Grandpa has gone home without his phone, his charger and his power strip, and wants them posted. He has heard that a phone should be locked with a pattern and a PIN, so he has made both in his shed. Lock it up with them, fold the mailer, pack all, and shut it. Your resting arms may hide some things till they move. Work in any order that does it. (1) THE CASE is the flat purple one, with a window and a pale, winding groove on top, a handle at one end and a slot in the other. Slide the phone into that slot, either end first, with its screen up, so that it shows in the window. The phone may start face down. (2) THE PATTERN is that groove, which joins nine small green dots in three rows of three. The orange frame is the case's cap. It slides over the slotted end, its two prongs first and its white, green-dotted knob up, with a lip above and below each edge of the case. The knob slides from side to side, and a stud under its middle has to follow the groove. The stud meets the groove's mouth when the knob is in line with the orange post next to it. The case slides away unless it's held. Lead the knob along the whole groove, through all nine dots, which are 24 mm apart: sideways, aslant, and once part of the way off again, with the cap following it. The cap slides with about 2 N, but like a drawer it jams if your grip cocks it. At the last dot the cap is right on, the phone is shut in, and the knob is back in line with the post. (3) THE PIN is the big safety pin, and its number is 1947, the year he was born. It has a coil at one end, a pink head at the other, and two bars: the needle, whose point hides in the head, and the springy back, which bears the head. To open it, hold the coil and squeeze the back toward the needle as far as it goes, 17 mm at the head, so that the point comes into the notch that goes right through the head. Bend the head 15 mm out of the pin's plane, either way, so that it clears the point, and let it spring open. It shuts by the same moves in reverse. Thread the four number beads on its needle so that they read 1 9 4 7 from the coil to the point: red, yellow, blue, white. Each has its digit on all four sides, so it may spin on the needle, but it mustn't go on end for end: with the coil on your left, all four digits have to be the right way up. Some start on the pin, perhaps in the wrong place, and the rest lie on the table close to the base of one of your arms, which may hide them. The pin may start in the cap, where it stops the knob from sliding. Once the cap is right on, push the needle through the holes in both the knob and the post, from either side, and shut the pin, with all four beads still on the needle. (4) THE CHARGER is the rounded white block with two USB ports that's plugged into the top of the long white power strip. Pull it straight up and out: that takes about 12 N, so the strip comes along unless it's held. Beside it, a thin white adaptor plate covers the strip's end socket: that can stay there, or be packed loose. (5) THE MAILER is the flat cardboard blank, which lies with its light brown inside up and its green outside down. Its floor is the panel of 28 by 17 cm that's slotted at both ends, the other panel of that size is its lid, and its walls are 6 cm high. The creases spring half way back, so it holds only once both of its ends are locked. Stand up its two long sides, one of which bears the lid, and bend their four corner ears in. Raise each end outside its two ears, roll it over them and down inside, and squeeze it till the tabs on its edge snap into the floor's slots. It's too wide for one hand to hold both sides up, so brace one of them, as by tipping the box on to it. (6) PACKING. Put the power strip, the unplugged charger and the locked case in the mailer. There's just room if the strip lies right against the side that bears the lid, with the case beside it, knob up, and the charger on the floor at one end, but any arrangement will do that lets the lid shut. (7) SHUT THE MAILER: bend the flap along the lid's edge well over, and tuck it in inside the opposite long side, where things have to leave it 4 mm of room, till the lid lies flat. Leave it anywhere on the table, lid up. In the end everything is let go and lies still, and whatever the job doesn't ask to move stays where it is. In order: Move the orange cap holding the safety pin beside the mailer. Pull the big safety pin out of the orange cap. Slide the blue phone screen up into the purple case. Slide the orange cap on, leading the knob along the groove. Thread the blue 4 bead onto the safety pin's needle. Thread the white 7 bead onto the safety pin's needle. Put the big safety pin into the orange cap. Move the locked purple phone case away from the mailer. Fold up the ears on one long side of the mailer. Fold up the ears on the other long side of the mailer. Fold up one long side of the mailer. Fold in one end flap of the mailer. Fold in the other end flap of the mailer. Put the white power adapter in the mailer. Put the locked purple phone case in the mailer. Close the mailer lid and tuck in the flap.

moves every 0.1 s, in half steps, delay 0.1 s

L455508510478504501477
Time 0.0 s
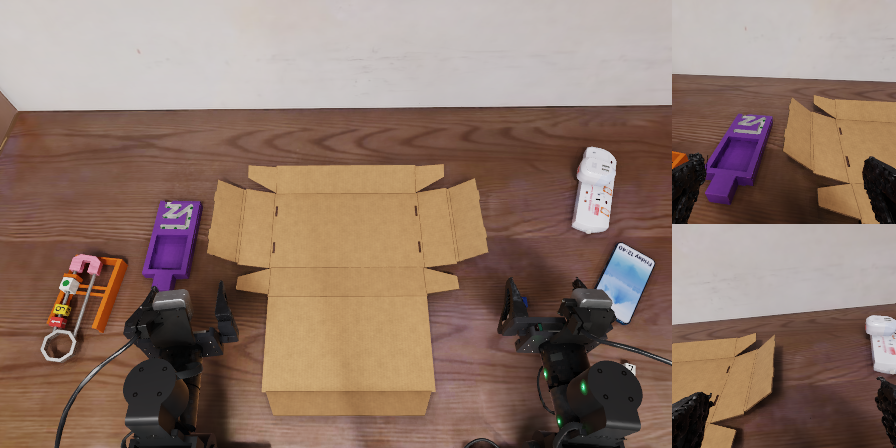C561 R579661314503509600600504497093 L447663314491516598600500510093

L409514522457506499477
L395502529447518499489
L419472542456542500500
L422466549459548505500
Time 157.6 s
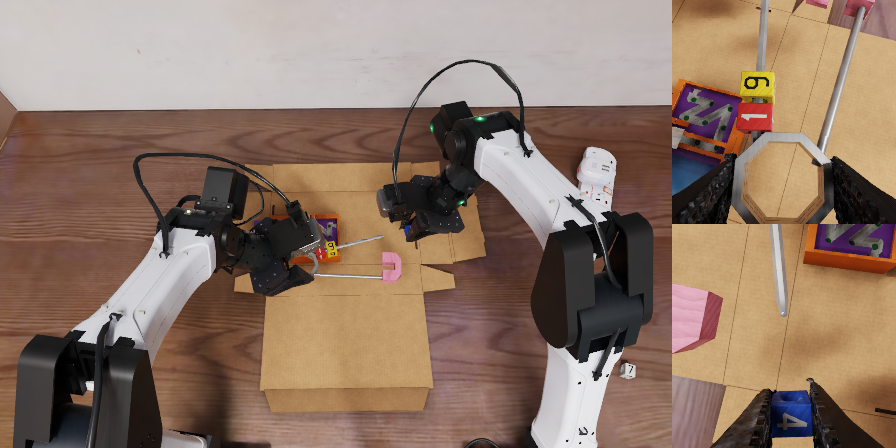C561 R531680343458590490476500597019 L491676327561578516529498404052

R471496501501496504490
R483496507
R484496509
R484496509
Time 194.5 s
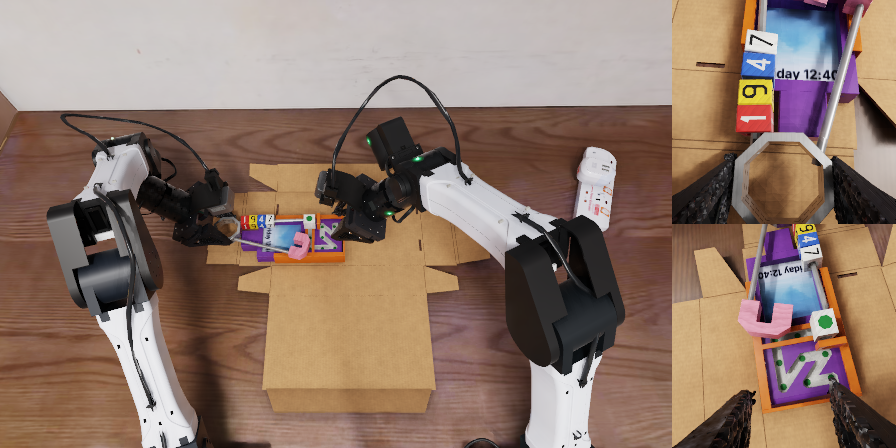C561 R501682349438578508514501599043 L453697355566575497504492400052

R500494500 L513492483
R498494501 L513492483
R500494500 L513492483
R500494500 L513492483
R500494500 L513492483
R498494501 L512492486
R498494501 L509492491
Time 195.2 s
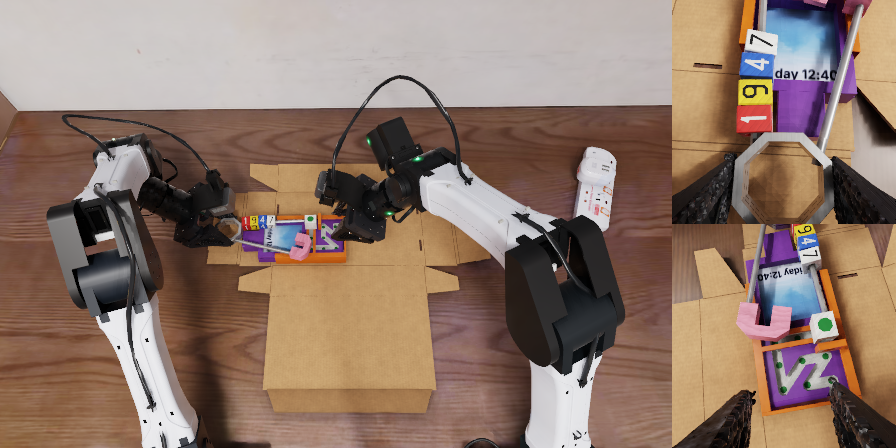C561 R501682349438578508513501599043 L454697354566575496503491400052

R500494500 L503494498
R500494500 L499494498
R500494503 L499494498
R500494503 L499494498
R498494501 L499494498
R500494503 L499494498
R500494503 L499494498
R500494503 L499494498
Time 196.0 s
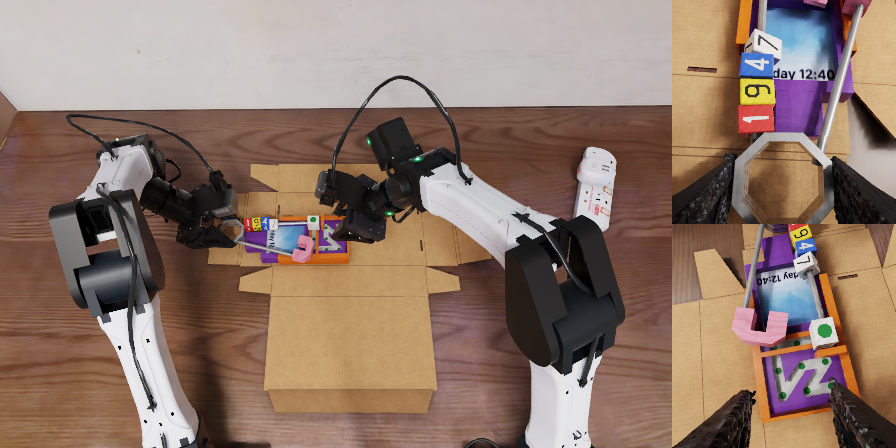C561 R501682349438578508513501599043 L454697353566575495503491400052

R498494501 L498494501
R500494503 L498494501
R498494501 L498494501
R498494501 L498494501
R498494501 L498494501
R498494501 L498494501
R498494501 L498494501
R498494501 L494490499
R498494501 L490488497
R498496501 L490490497
R498496501 L492494499
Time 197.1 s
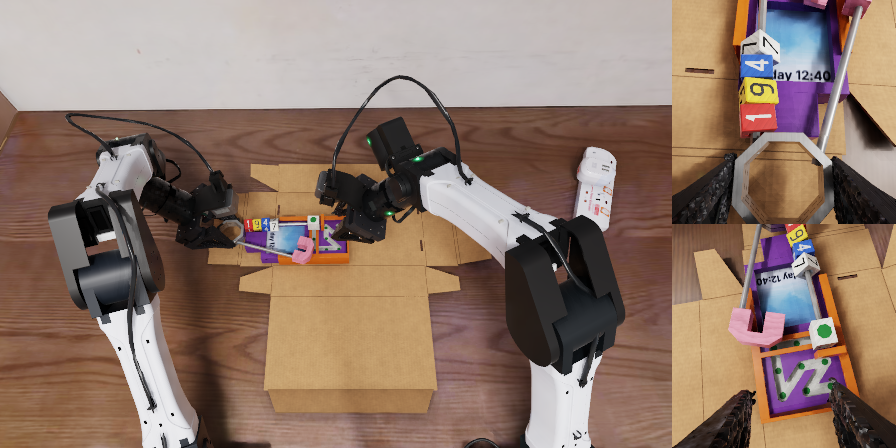C561 R501682349438578508513501599043 L455696353566575495503491400052

R500496500 L490496500
R500496500 L491496501
R500496500 L491496501
R500496500 L491496501
R500496500 L491496501
R500496500 L491496501
R500496500 L491496501
R500496500 L491496501
R500496500 L494496502
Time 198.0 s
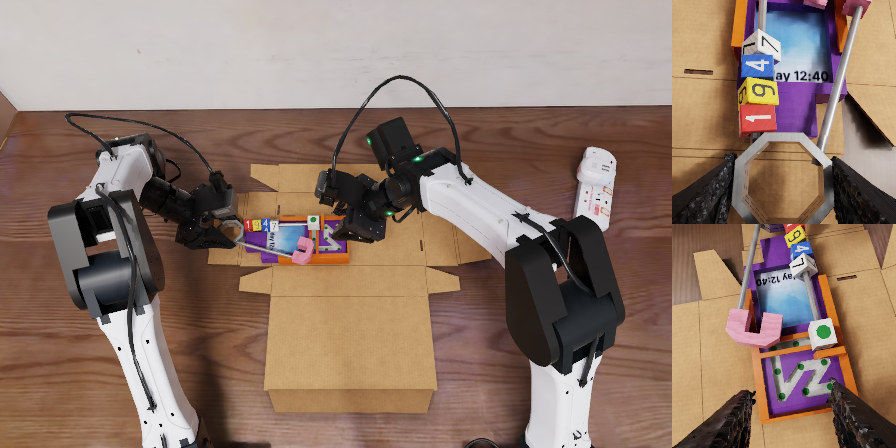C561 R501682349437578508513500599043 L455696353566575494502491400052

R500496500 L497496502
L497496502
L497496502
L497496502
L497496502
L497496502
L497496502
L497496502
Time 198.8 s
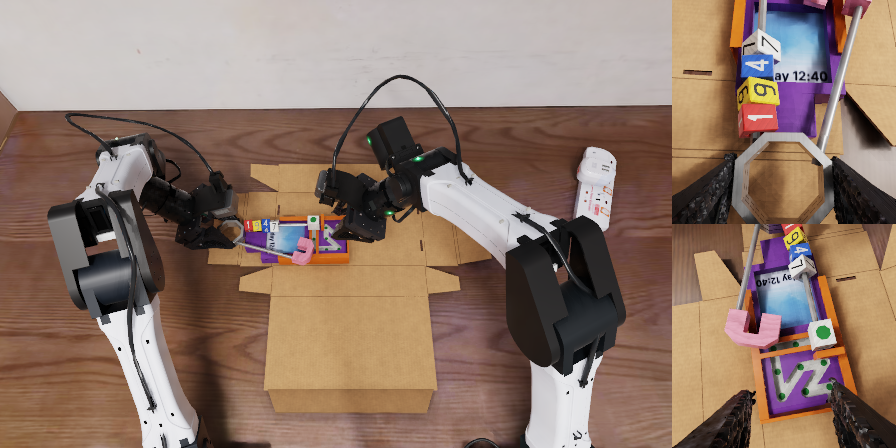C561 R501681349437577508513500599043 L455696353566575494502491400052

L497498502
L497498502
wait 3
L502498503
L507498502
L510498503
L511498502
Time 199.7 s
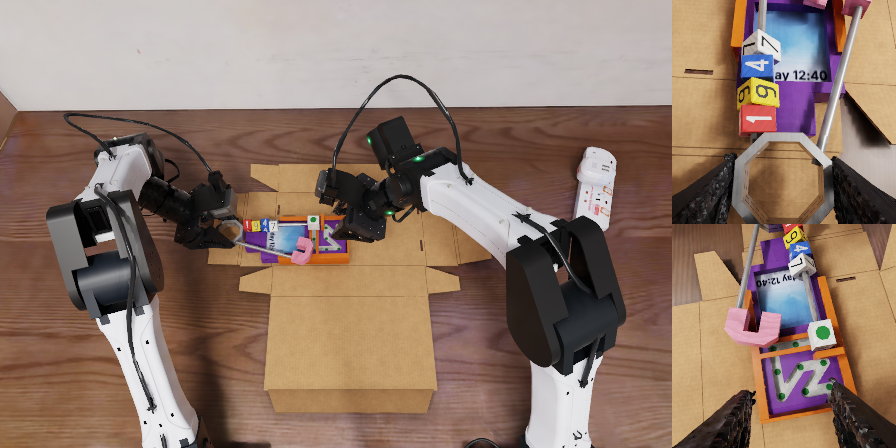C561 R501681349437577508513500599043 L454695353566575495502491400052

L514500502
L516504501
L520506500
L526506498
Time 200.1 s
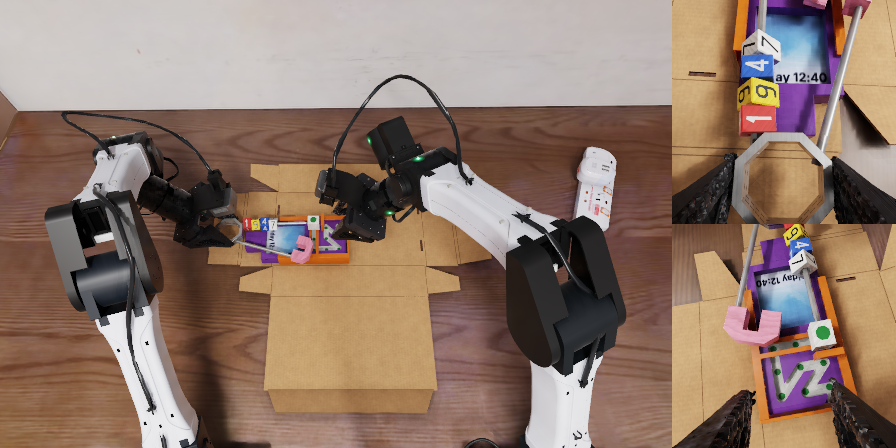C561 R501681349437577508513500599043 L454695353566575495502492400052

L532506499
L533504501
L526504501
L520504500
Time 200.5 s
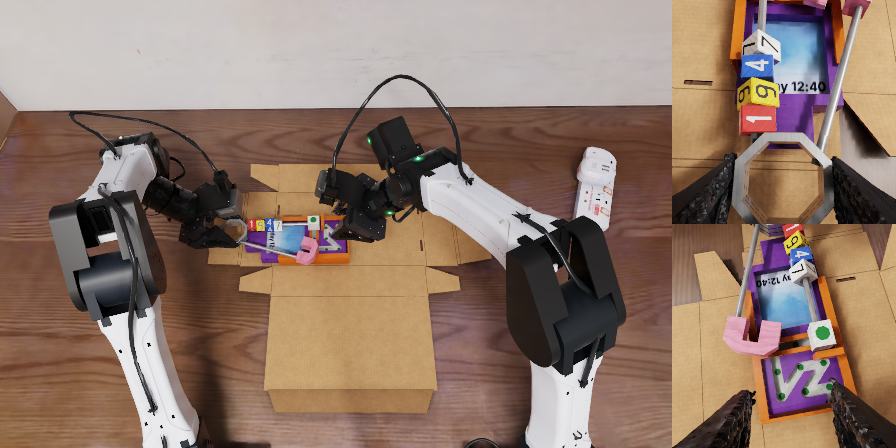C561 R501681349437577508513500599043 L457695352565576495502492400052

L516504501
L516504501
L514504502
L514504502
L514504502
L516504501
L516504501
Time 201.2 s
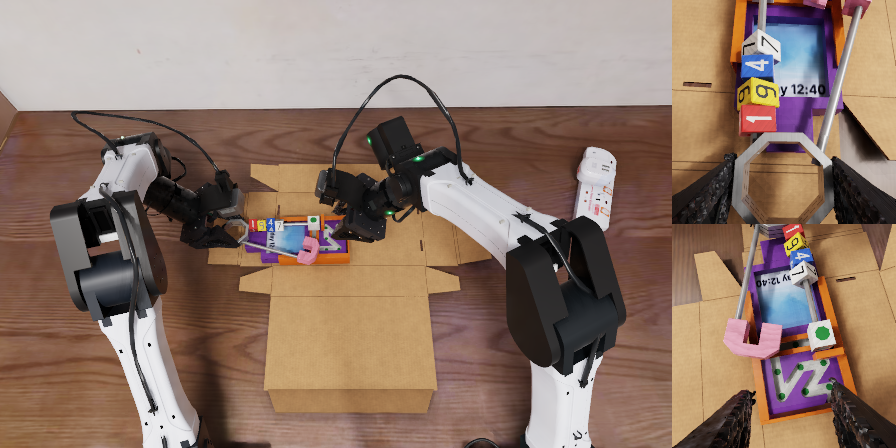C561 R501681349437577508513500599043 L457695353565576495502491400052

L513504501
L510504500
L508504501
L510504500
L508502501
L508502501
L508502501
L508502501
L508502501
L508504501
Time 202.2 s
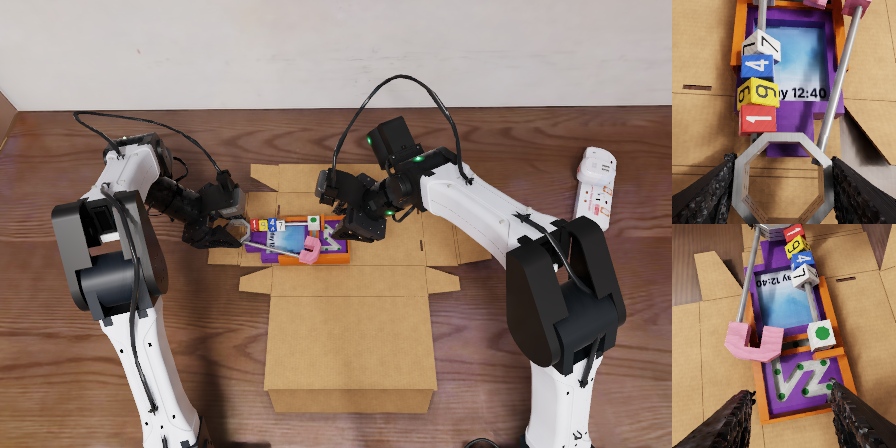C561 R501681349437577508513500599043 L458695353566575495503491400052

L507504500
L503502498
hold
hold
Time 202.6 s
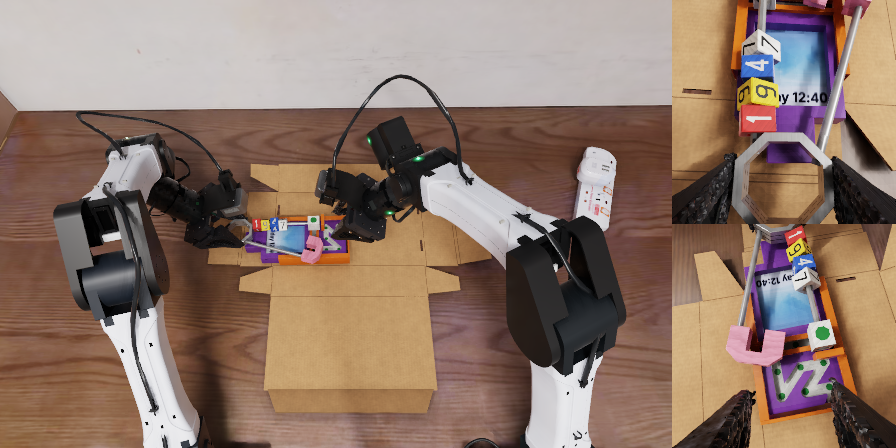C561 R501681349437577508513500599043 L459695353566575495503491400052

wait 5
L506500501
L511500502
L516500501
L516500501
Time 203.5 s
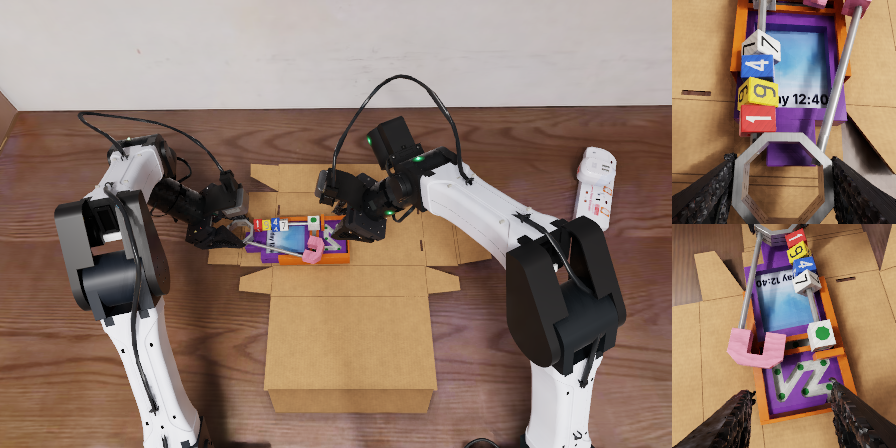C561 R501681349437577508513500599043 L460696353566575495502491400052

L514500499
L514500499
L519500499
L523498501
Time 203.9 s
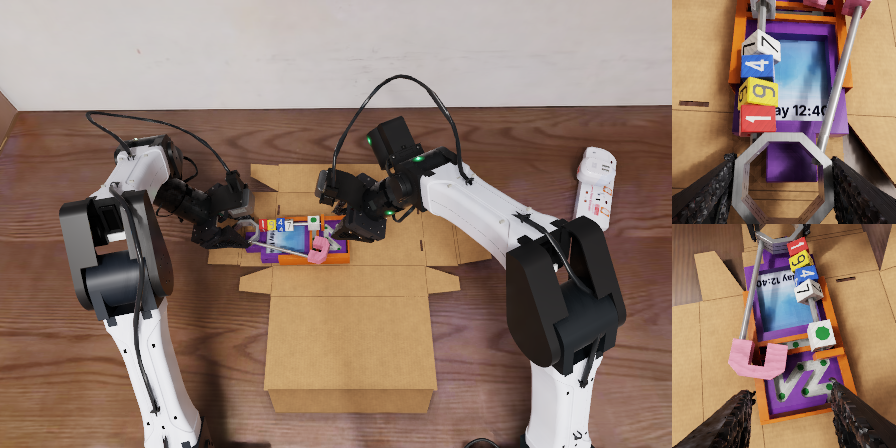C561 R501681349437577508513500599043 L463696353566575495502491400052

L523498501
L520498500
L516500498
L516500498
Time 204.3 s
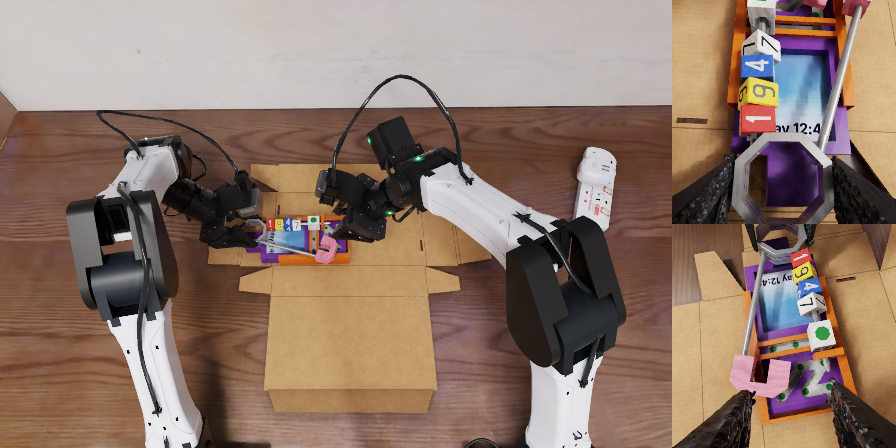C561 R501681349437577508513500599043 L466696353566575495502491400052

L516500498
L514500499
L510500500
L507500500
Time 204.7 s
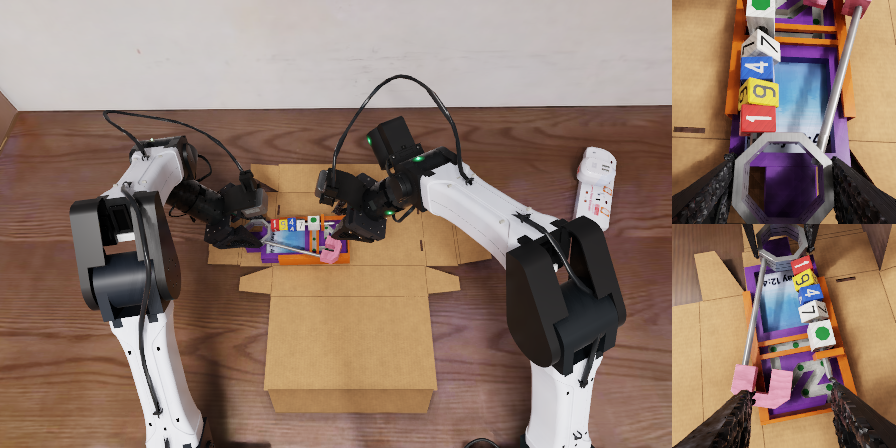C561 R501681349437577508513500599043 L467696353566575495503491400052

L507500500
L507500500
L507500500
L507500500
L504500499
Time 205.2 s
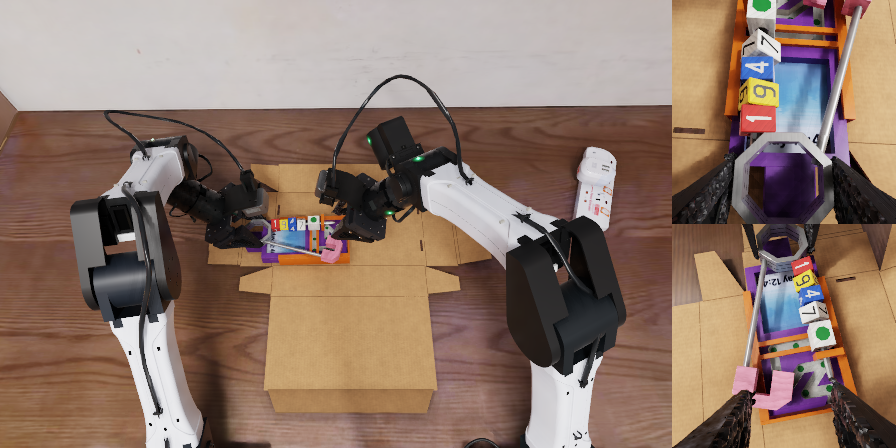C561 R501681349437577508513500599043 L468696353566575495503491400052

hold
hold
hold
R499514488496512501529
R498528474493522500529
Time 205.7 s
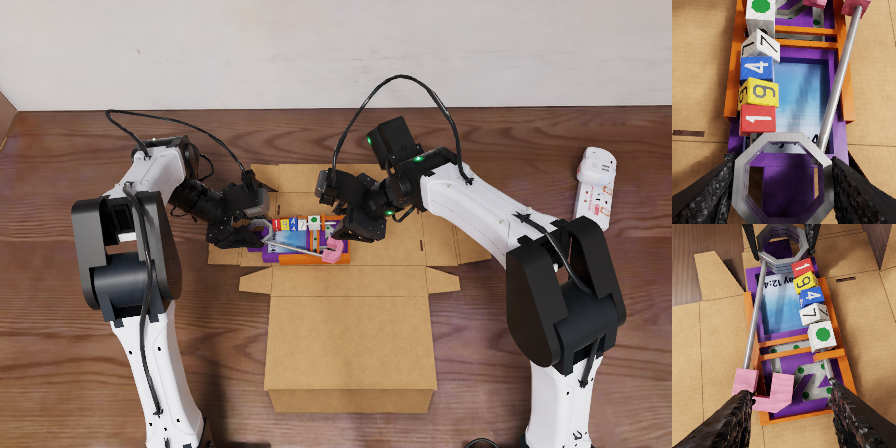C561 R501681350437577510514499599058 L468696353566575495503491400052

R501540464488530501513
R500542463486532498500
R497532472486526498500
R495530484488520497500
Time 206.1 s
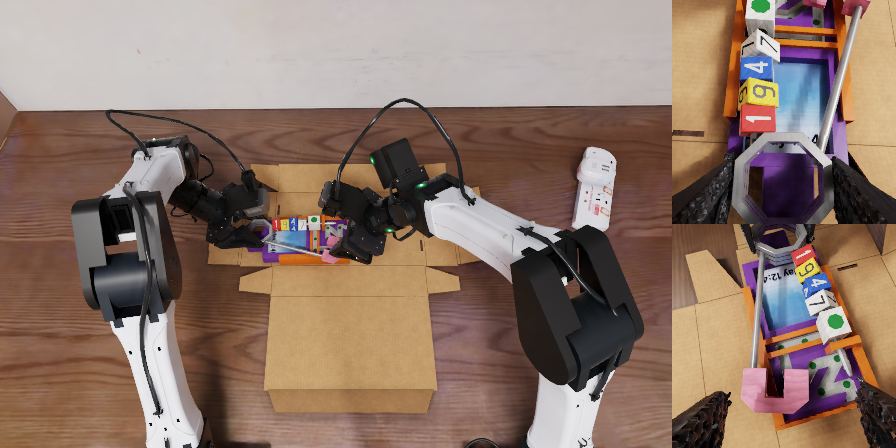C561 R501686345437576515525503597071 L468696353566575495503491400052

R494530492492514496500
R495526494495510496500
R494528492495506496500
R494532495495506496500
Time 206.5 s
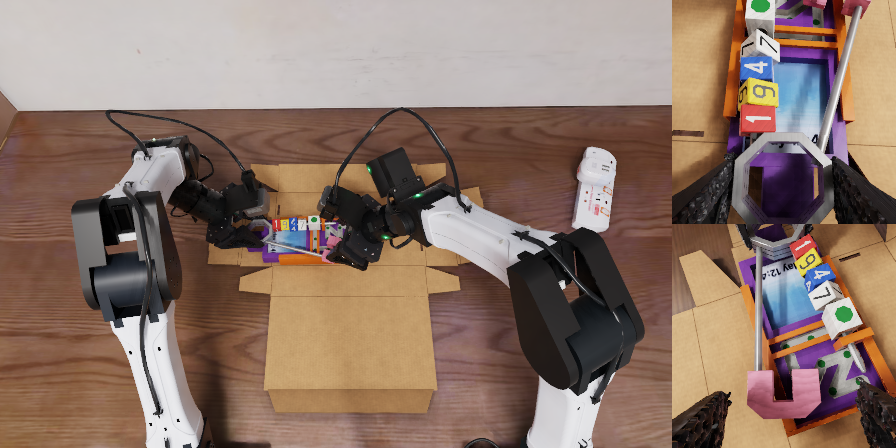C561 R501688345437576517530504595071 L468696353566575495503490400052

R494534495496504495500
R492540493494504495500
R493546490492504493500
R494550492492504493500
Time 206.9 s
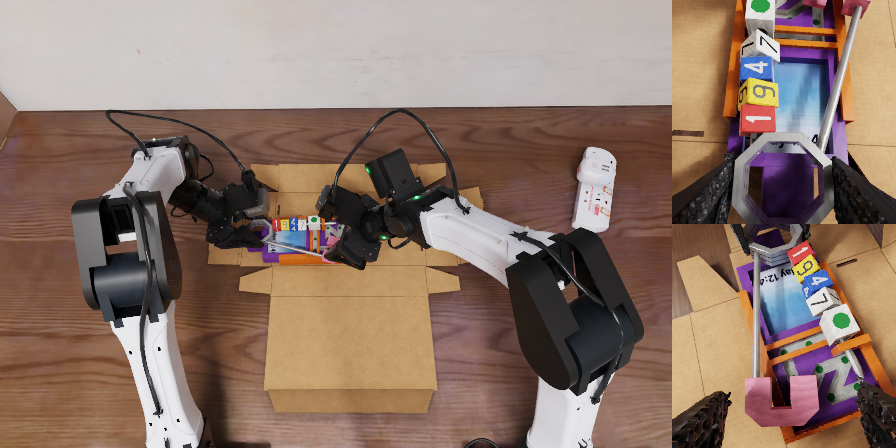C561 R500687346436575518530502595071 L468696353566575495503490400052

R496552491491504491500
R500552490490504493500
R500550490490504493500
R500546490490504493500
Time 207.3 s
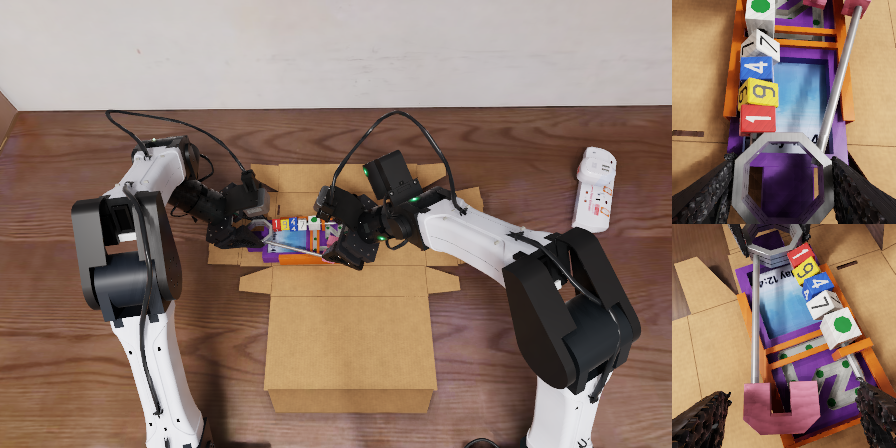C561 R499688346436575519530502595071 L468696353566575495503490400052

R500546490490504493500
R500544490490504493500
R500544490490504493500
R500544490490504493500
R500544490491504491500
R500544490491504491500
R500538490492502493500
R500530493494502495500
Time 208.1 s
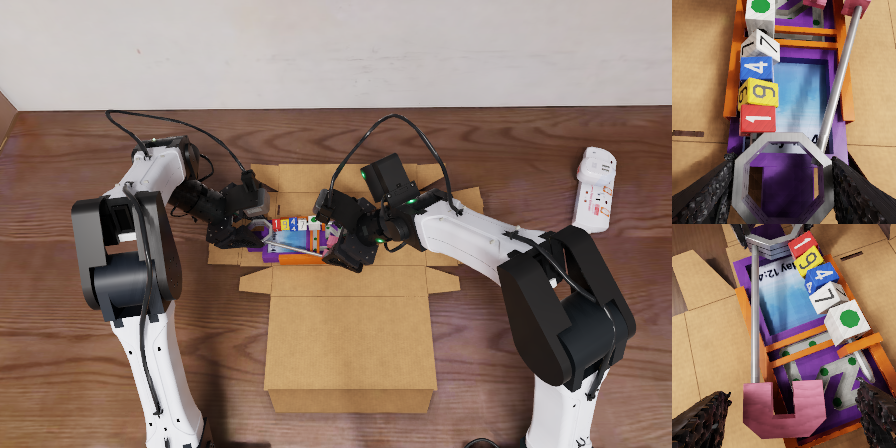C561 R499690345437576518531503595071 L468696353566575495503491400052

R501528494495502496500
R501528494495502496500
R501526494495502496500
R500526493495502496500
R500528493495502496500
R501528494494502495500
R500526493494502495500
R500526493495502496500
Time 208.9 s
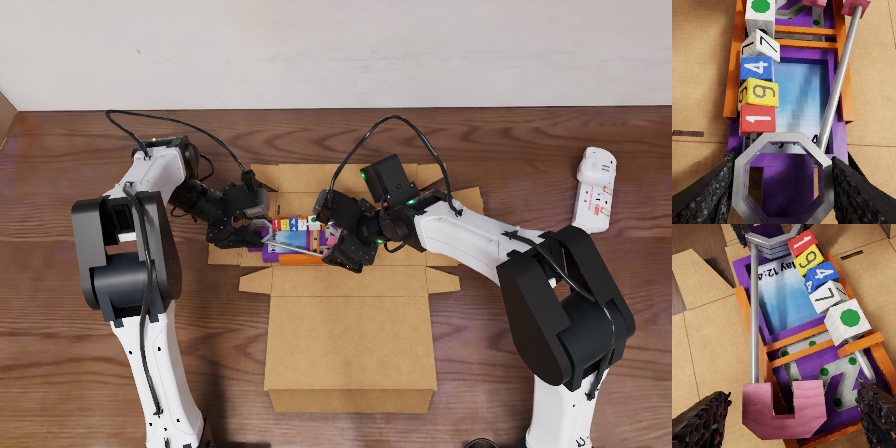C561 R499691345437576518531503595071 L468696353566575495503491400052

R501524494495502496500
R501526494495502496500
R501524494495502496500
R501524494495502496500
R500524493495502496500
R500532490495502496500
R499538488495502496500
R497542485494502495500
R497538485494502495500
R499534488494502495500
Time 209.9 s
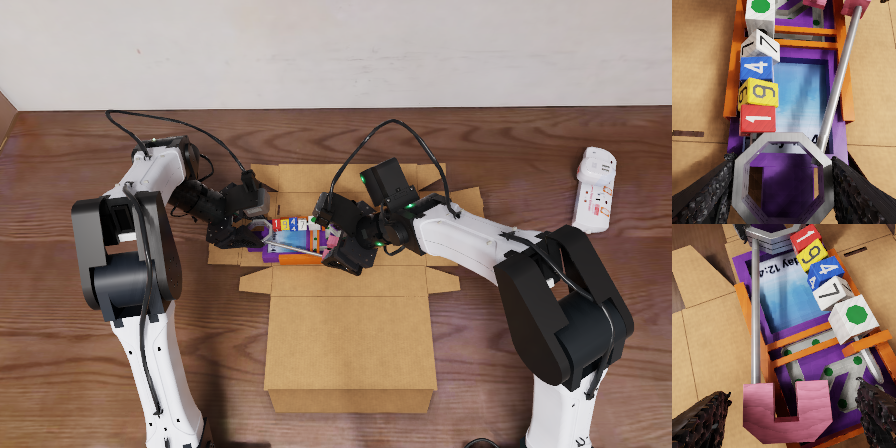C561 R498692344437576518531503595071 L468696353566575495503491400052

R501530492494502495500
R502520496495502496500
R500510497495502496500
R500512497495502496500
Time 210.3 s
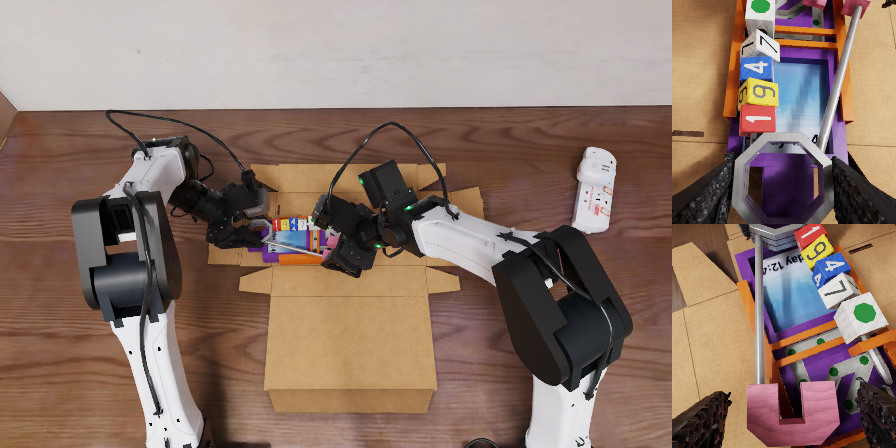C561 R499693344437576517531504595071 L468696353566575495503491400052

R500510500
R498508501
R498508501
R498508501
R498508501
R498508504
R498508504
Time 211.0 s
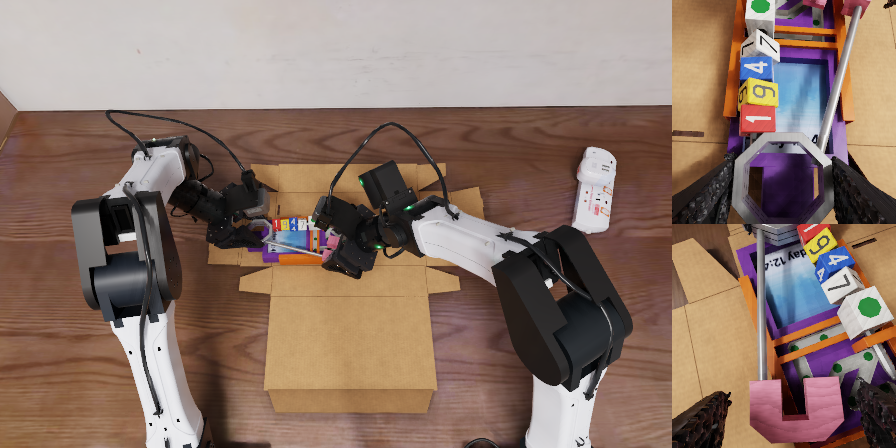C561 R499693343438577516531505595071 L468696353566575495503491400052

R498506504
R496504505
R496504505
R496504505
R496504505
R496504505
R496502505
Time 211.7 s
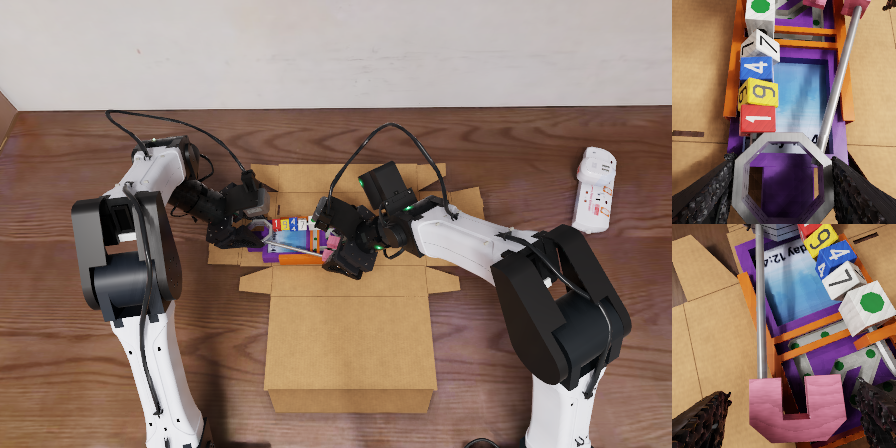C561 R499694343438577516531505595071 L468696353566575495503491400052

R497498502
R497498502
hold
hold
